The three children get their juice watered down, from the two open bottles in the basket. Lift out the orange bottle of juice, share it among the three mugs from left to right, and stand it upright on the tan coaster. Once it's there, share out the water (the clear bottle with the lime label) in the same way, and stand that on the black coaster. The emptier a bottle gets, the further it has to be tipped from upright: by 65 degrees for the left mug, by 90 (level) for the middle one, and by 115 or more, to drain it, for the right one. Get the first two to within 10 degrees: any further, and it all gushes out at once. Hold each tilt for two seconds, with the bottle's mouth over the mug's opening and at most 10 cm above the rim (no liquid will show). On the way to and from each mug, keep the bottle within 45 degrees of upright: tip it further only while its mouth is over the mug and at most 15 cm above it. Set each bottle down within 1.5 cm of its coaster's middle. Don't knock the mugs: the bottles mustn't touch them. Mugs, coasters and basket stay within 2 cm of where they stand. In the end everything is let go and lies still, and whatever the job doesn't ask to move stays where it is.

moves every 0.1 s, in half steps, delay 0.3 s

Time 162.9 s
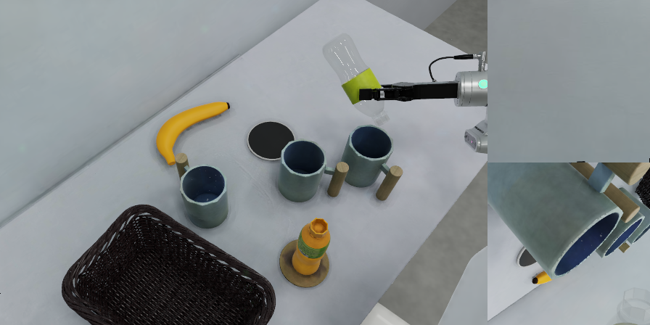C557 R549628369404524517471436428054e631557365 L421614264425462554563485576063e508599220

hold
hold
hold
hold
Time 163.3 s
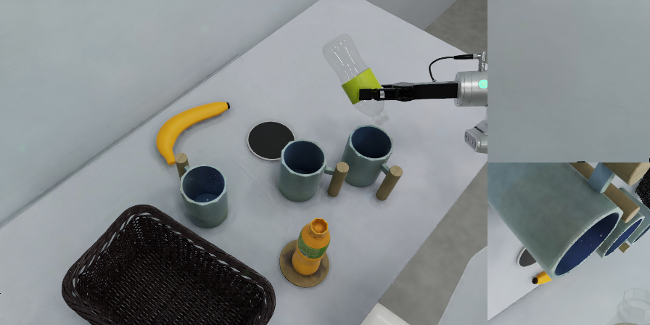C557 R549628369404524517471436428054e631557365 L421614264425462554563485576063e508599220

R500500500483504502490
R500500500467508506490
R500498500449512509490
R497498500434516511490
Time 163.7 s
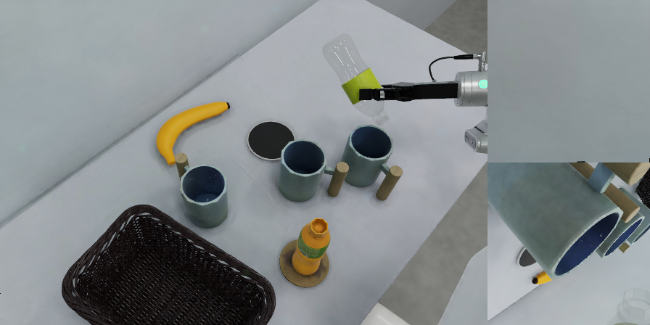C557 R550628369404524517471434430054e631556365 L421614264425462554563485576063e508599220

R497498500423520514490
R497496500417522516490
R497496500416522518490
R497498500413522517490
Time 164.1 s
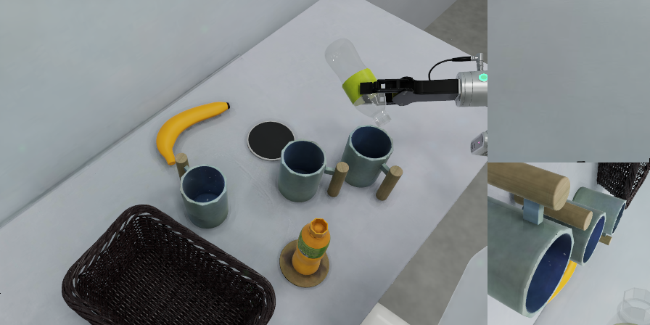C557 R550629369405525517471410467054e631556365 L421614264425462554563485576063e508599220

R497498500414522516490
R496498501414522516490
R496496498427518515490
R496498498439514513490
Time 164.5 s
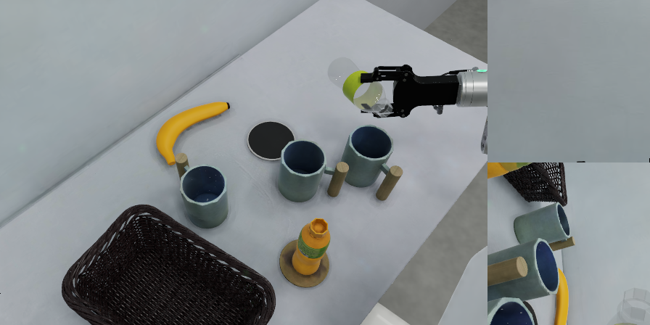C557 R550628369405525517480406527054e630556365 L421614264425462554563485576063e508599220

R481502503449508506490
R464504508460504501490
R446504515466500496490
R434506514466498493490
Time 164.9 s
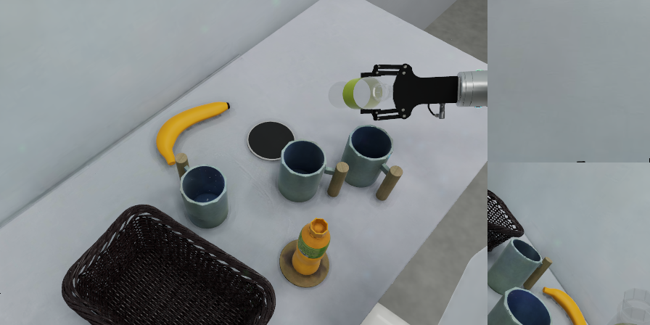C557 R549629369405525516497438578054e628556366 L421614264425462554563485576063e508599220

R427508518468496492490
R426510517469496490490
R446506515483496494490
R446506512485496492490
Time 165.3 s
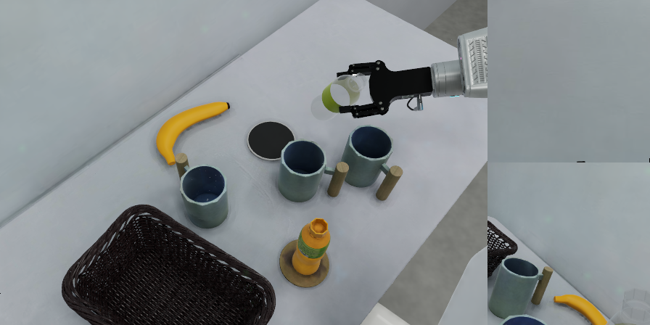C557 R539631371406533510497463593054e621552369 L421614264425462554563485576063e508599220

R439518513475498488490
R444508510485496492490
R444512510486496491490
R442526510479498486490
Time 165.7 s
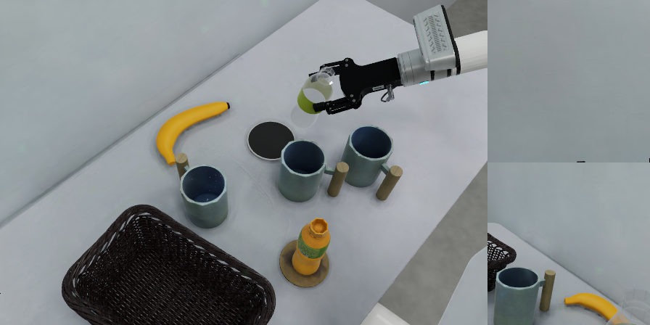C557 R528634374409541502494481598054e611548372 L421614264425462554563485576063e508599220

R451514509490498493490
R460514504493496495490
R469526504489500494490
R471520507496498496490
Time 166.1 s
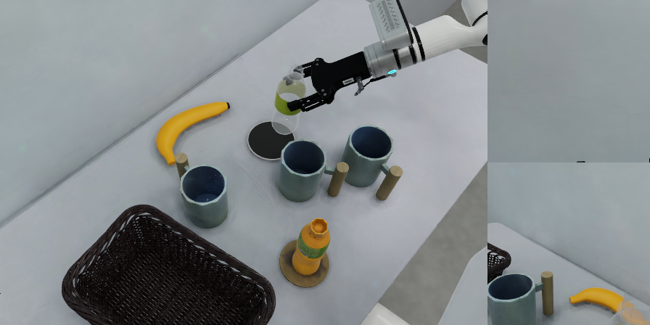C557 R519637377412547496493495600054e602547372 L421614264425462554563485576063e508599220

R485520498
R494524500
R497524500
R500520500
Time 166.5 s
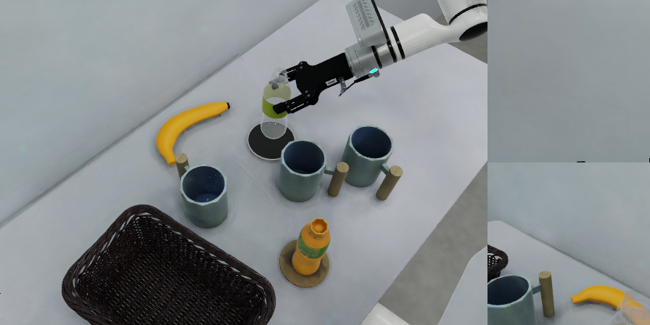C557 R513641378414550493492500600054e596550371 L421614264425462554563485576063e508599220

R499516499
R499516499
R499516499
R499512501
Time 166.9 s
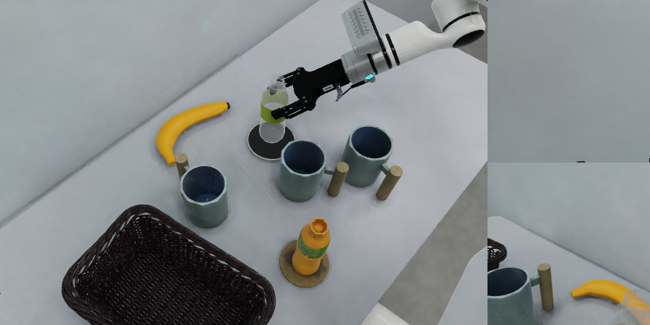C557 R512645378414550492491500600054e595553370 L421614264425462554563485576063e508599220

R500512500
R499506501
hold
hold
